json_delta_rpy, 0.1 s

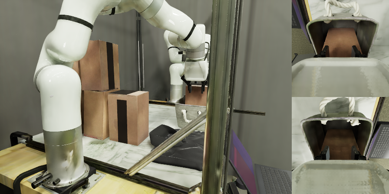R -241 -234 199, -2 24 -97, -100 -4 1, 50. L -249 -40 197, 0 -31 -95, 100 3 -1, 51. Camera -413 853 330, 44 -88 -19, -90 -44 0

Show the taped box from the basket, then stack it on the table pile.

{"right": {"position": {"x": 0.0, "y": 0.2, "z": -3.7}}, "left": {"position": {"x": 0.2, "y": -0.3, "z": -3.5}, "grip": 0.56}}
